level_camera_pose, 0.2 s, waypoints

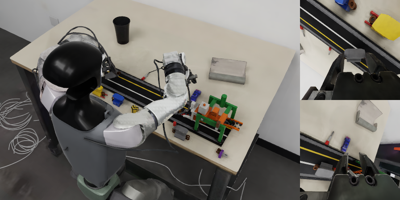R 156 812 839, 50 78 38, 86 -51 -8, 26. L -171 862 945, 36 93 7, -93 36 4, 48. Camera 923, 0 73 68, 100 0 0
R539703460550578538586449492026 L457716486536593507407536504048

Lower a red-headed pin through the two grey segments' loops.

R532708462543580542590463477026 L463713484541591497410540485003
